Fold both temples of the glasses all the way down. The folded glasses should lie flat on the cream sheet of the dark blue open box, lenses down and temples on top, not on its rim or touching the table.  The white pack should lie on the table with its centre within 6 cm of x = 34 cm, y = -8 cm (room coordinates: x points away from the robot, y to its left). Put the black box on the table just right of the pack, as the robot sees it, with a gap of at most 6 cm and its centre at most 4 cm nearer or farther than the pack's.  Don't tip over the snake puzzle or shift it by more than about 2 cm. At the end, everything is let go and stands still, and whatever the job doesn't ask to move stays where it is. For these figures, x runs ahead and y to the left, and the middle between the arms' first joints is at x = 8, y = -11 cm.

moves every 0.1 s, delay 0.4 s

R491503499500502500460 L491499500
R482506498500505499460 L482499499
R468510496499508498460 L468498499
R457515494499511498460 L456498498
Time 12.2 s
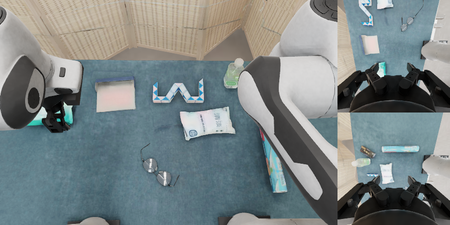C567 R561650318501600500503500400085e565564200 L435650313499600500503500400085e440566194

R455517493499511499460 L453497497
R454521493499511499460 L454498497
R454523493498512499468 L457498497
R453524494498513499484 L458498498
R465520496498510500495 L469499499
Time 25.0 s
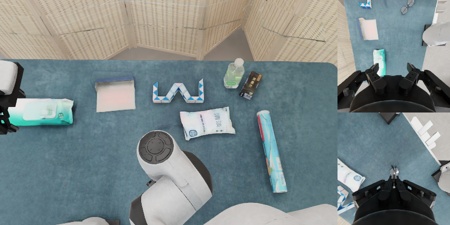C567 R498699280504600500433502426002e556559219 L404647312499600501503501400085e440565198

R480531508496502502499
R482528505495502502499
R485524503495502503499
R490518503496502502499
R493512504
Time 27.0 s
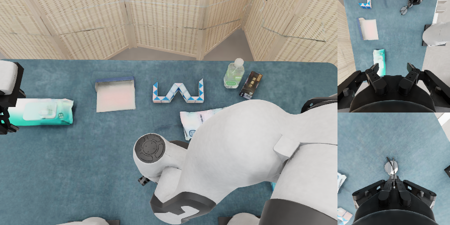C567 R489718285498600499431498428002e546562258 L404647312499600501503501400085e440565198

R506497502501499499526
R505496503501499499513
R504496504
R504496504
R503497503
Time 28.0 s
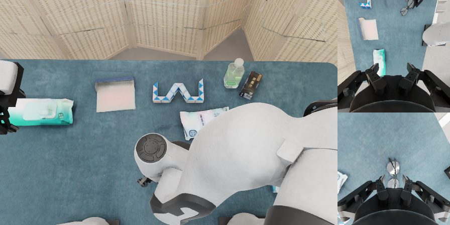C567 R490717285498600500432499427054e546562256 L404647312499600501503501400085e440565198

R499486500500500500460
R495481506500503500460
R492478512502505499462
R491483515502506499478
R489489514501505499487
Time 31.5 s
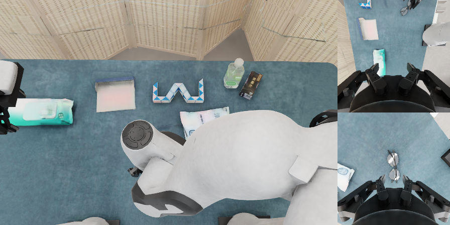C567 R485710291501600500425501434054e547560252 L404647312499600501503501400085e440565198

hold
hold
hold
R495507500500502502486
R492514499500502502486
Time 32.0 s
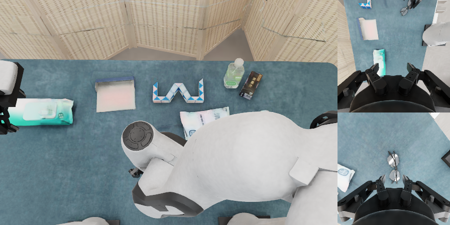C567 R485711290501600500425501434054e547560252 L404647312499600501503501400085e440565198

R491514499499502502486
R490520496497502503500
R490523495496501503500
R489523496496501503500e484512528
R489522496496503503500
R489519497496503502500
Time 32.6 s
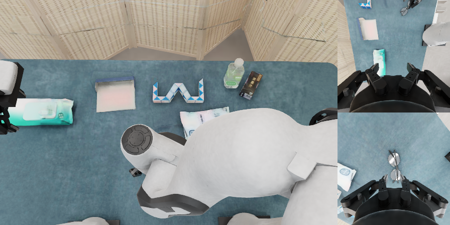C567 R485712291502600503424504435040e546561253 L404647312499600501503501400085e440565198

R490517499497503501500
R491517501497503501500
R491517503497503501500
R490517502497503501500
R491516502497503501500e482510513
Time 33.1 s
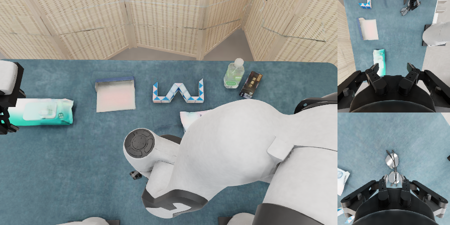C567 R485716289500600502424502435040e544562257 L404647312499600501503501400085e440565198

R491514503498503501500e484509512
R491513502498502501500
R491511501497502501500
R491510502497502501500
R492510503497502501500
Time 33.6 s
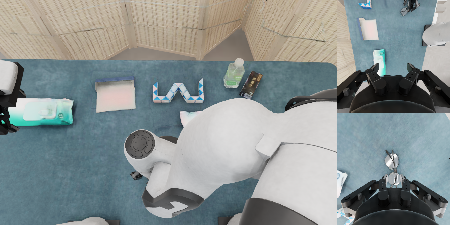C567 R485719289500600502424502435040e541563258 L404647312499600501503501400085e440565198

R492510503497502501500
R493510502497501501460
R495509501498500501460
R497506501499499501461
R499502501499498500476
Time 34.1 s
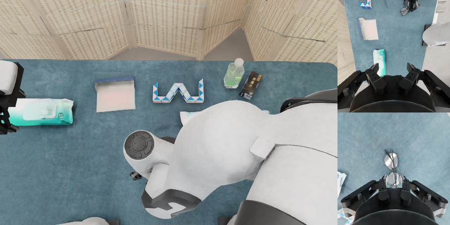C567 R484719289500600502423502436040e540564258 L404647312499600501503501400085e440565198

R501499500500498500492
R502499499500499500493
R502499499500499500494
R502499499500499500494
R502499499
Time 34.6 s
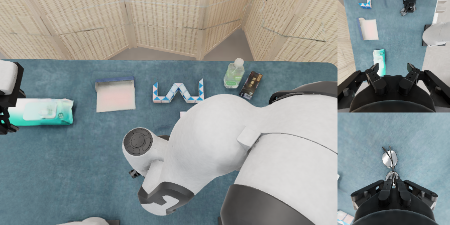C567 R482722290499600500422499437007e538566262 L404647312499600501503501400085e440565198

R502499499
R502499499
R502499499
R502499499
R502499499
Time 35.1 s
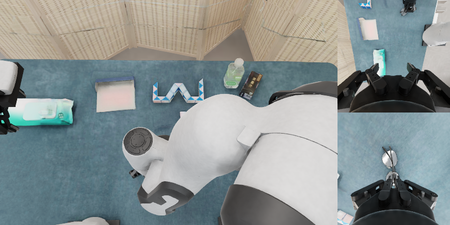C567 R482722290499600500423499436006e538566262 L404647312499600501503501400085e440565198

R502499499
R502499499
R502499499
R502499499
R502499499
R502499499
R502499499
R502499499
R502499499
R502499499
R502490499
R502480499
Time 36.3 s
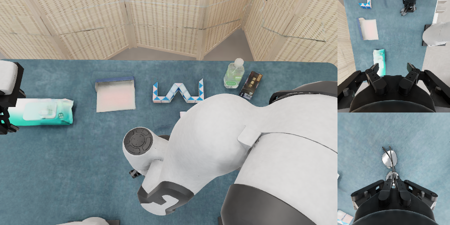C567 R482722290499600500423499436006e538566262 L404647312499600501503501400085e440565198

R495465511501497499494
R489452524502493499494
R481454537503489499494
R474460545503487499494
R470470548501486499494
R474483535500490499494
R473491536499489499494
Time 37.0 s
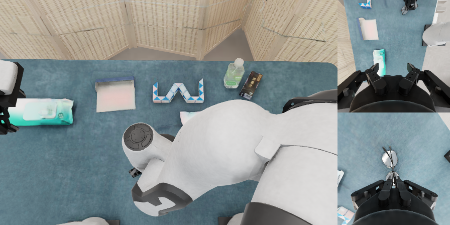C567 R482716291498600498425498433006e541563258 L404647312499600501503501400085e440565198

R470498538498488499494
R467501544498485499494
R472503539499489499494e482516531
R471505544499488499494e480518533
R471506546500487498494
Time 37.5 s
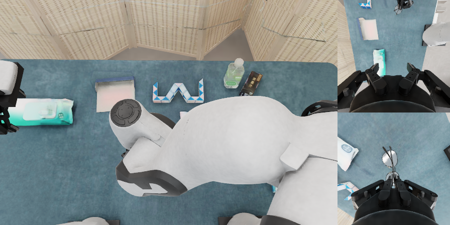C567 R476705303498600501436500423006e544562255 L404647312499600501503501400085e440565198

R467505548500485497494
R471504539500488497494
R470504542501488497494
R470505545501487497494
R468505550502485497494
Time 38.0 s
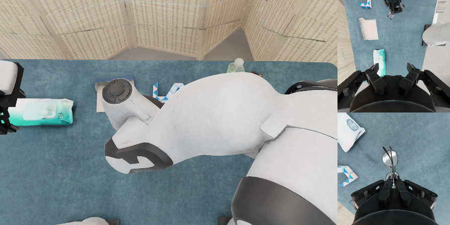C567 R469705315497600499449498414006e540565263 L404647312499600501503501400085e440565198

R473505543502489497494
R473506545502489497494
R473507547502488497494
R470507552502486497494
R476506545502489497494
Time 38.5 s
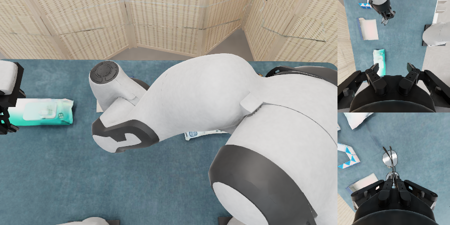C567 R461705325497600499461497408006e537570271 L404647312499600501503501400085e440565198

R475506547502489497494
R476507547502489497494
R476506547502489497494
R482505539502492497494
R484505536502493497494
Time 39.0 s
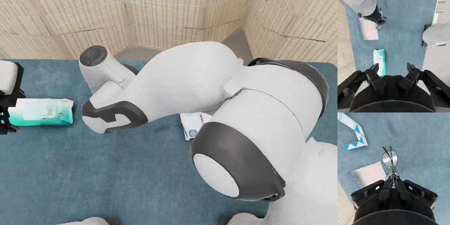C567 R452706338496600498476498403006e532578280 L404647312499600501503501400085e440565198

R486505532502494496494
R487504531503494496494
R487503529503494497494
R489503525503496497494
R490502522502496497494
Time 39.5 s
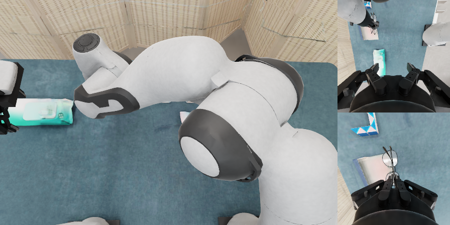C567 R446707348496600498487497401006e529585286 L404647312499600501503501400085e440565198

R491502521502496496494
R490502521503496496494
R490502521503497496494
R491502520503497497494
R492502518503497497494
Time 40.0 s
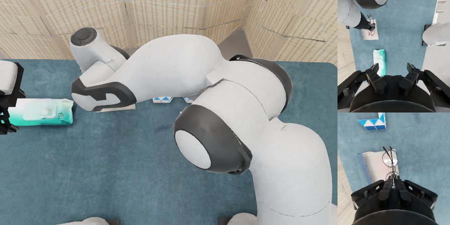C567 R443708353496600497492497400006e527589289 L404647312499600501503501400085e440565198

R493502516503498496494
R494501514503499496494
R495501513503499496494
R495501512503499496494
R496501511503499496494
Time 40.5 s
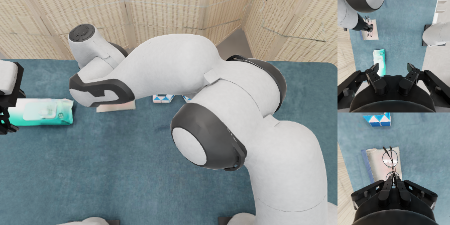C567 R442708356496600498495497400006e526591290 L404647312499600501503501400085e440565198

R496501511503499496494
R495500511502500497494
R494499511
R496497509
R498497506
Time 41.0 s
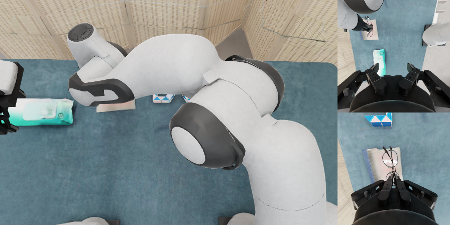C567 R442709356497600498496498400006e526592291 L404647312499600501503501400085e440565198

R500497503
R502498500
R502499499
R502499498
R502499498
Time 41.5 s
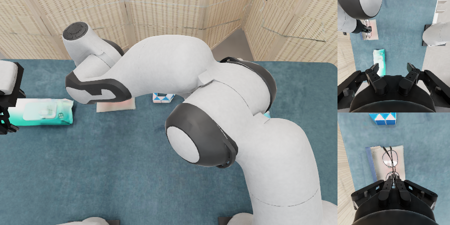C567 R440709359499600499496499400006e524595292 L404647312499600501503501400085e440565198

R502499498
R502499498
R502499498
R502499498
R502499498
R502499498
R502499498
R502499498
R502499498
R502499498
R501498499
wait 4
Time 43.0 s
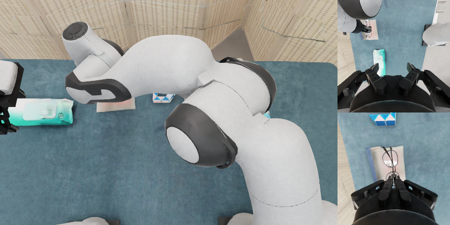C567 R440709359500600499496499400006e524595292 L404647312499600501503501400085e440565198

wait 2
R499510500
R499518501
R498518501
R496522503
R493524504
R492524505
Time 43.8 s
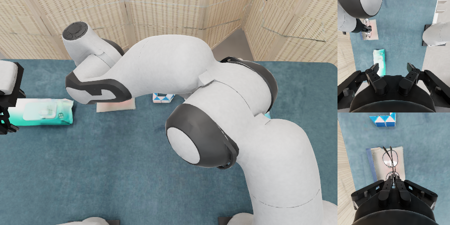C567 R441709359500600499496499400006e524594291 L404647312499600501503501400085e440565198

R492523505
R492519505
R491517506
R491515507
R491516507503499502494
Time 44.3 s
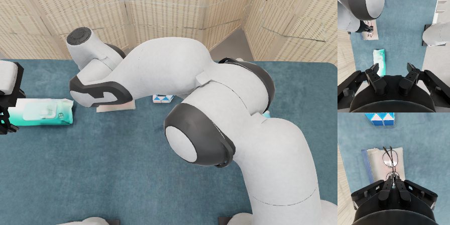C567 R442713358501600498496498400006e524596292 L404647312499600501503501400085e440565198

R491515508503499502494
R492514507
R493514506
R493511506
R493510506
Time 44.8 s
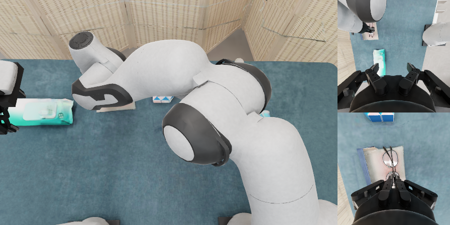C567 R442718358500600498496498400006e523598293 L404647312499600501503501400085e440565198

R492508506
R492508506
R492508506
R493507506
R495506505500500500526
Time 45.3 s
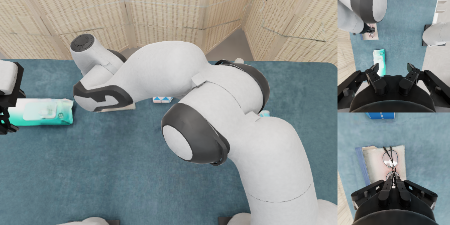C567 R442719358500600499496499400006e523599293 L404647312499600501503501400085e440565198

R496503505500501500526
R497502505500500500526
R498501503500500500515
hold
hold
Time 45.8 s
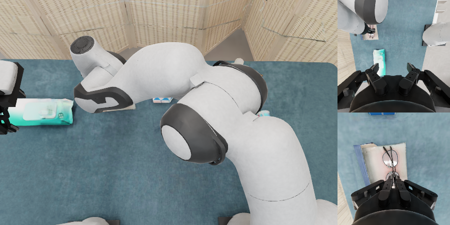C567 R441721359499600500497500400012e522600294 L404647312499600501503501400085e440565198

R501499498
R502499498
R502498498
R502498498
R502499498
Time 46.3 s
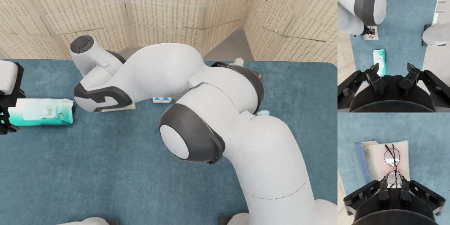C567 R440722360499600501496501400032e522602294 L404647312499600501503501400085e440565198

R502498498
R502498498
R502498498
R502499498
R502499499
R502499499
R501499499
R501499499
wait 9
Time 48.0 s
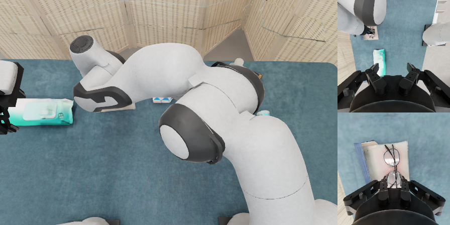C567 R440722360499600500496500400032e522602294 L404647312499600501503501400085e440565198

hold
R501490499
R501480499
R506462497
R510447495
R524453490499498500500
R536464486498498501500
R546478482497497501500
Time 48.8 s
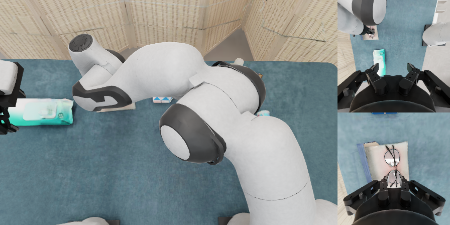C567 R440719360500600501496501400032e522600293 L404647312499600501503501400085e440565198

R551490479497497502500
R550496478497496503500
R547498478498496504500
R532498483498498504500
R530496483499498504522
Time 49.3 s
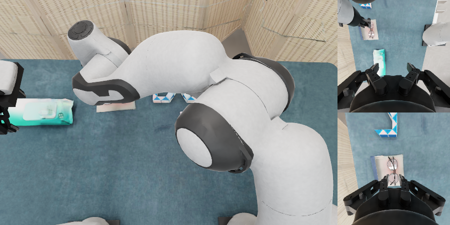C567 R450704358502600502499502400032e529588288 L404647312499600501503501400085e440565198

R531495484499498504522
R535495483499497505521
R527495487499498505509
R530495488500498505500
R532495488500498505500
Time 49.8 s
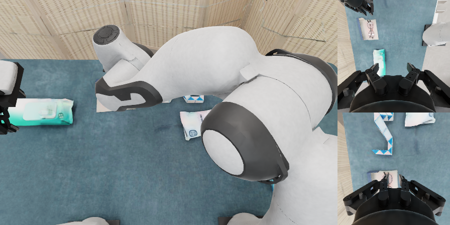C567 R466704353504600501503500400033e537579284 L404647312499600501503501400085e440565198

R537495486500497505500
R528495489500498504500
R530495490500499504500
R531496491500499504500
R535497491500498505500
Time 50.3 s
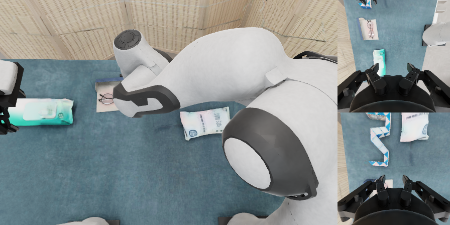C567 R480703348503600500508500400054e544572278 L404647312499600501503501400085e440565198

R527497494501499505500
R530497494501499505500
R531498494501499504500
R536498494501499504500
R527498497501500504500
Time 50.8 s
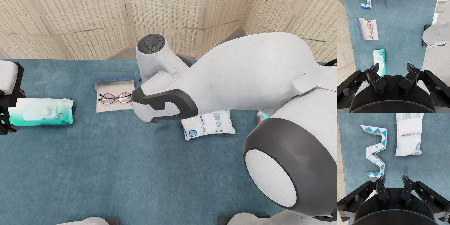C567 R495703344503600499511499401054e549567272 L404647312499600501503501400085e440565198

R530498499502500504500
R532499500502500504500
R538500500502500504500
R529500501502501504500
R532500503502501504500
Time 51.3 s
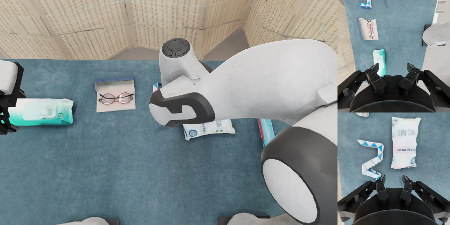C567 R509704341503600498513498401054e553564267 L404647312499600501503501400085e440565198

R533501503502501503500
R539502504502500503500
R530501505502501503500
R532501505502501504500
R533501505503501504500
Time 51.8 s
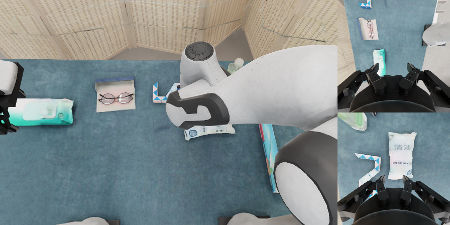C567 R523705339503600498513498401054e556562264 L404647312499600501503501400085e440565198

R539502505503501503500
R531501505503501503500
R533501505503501503500
R534501505503501503500
R540502505503501503500
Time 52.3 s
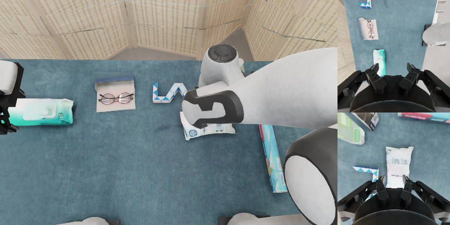C567 R537707339502600498514497401054e559562262 L404647312499600501503501400085e440565198

R531501506503501502500
R533501506503501502500
R532501506503500502500
R532501506503500502500
R531502507503501502500
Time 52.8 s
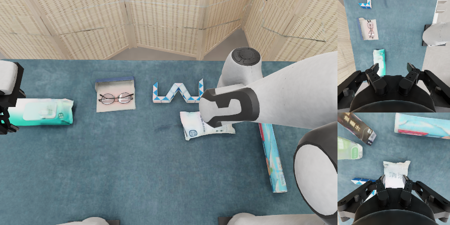C567 R549708338502600498514497401054e562561262 L404647312500600501503501400085e440565198

R527502507503501502500
R522501508503501502500
R517501508503501502500
R511501508503501502500
R509502509503500502500
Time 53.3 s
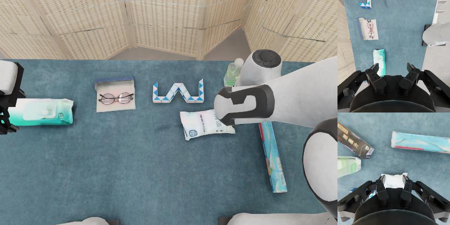C567 R563710337502600497513497401054e565561262 L404647312500600501503501400085e440565198

R509502509503500502500
R510502509503501502500
R511502509503501502500
R509503509503501502500
R507503509503501502500
